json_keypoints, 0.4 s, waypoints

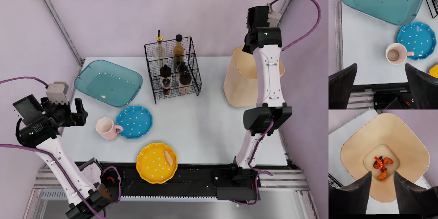R 442 -378 344, 63 -49 -60, -58 -81 7, 38. L 186 354 290, 81 -7 -58, -8 -100 1, 86. Camera -198 -23 943, 52 4 -86, 1 -100 -4
{"right": {"points": [367.4, -318.6, 416.7, 459.3, -354.1, 342.3, 425.6, -401.6, 346.2]}, "left": {"points": [88.0, 361.9, 359.1, 181.6, 301.4, 290.1, 189.6, 406.7, 289.4]}}

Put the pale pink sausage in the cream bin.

{"right": {"points": [258.6, -214.3, 393.7, 335.4, -222.3, 297.4, 320.9, -277.2, 307.7]}, "left": {"points": [88.0, 362.0, 359.1, 181.5, 301.3, 290.1, 189.7, 406.5, 289.4]}}
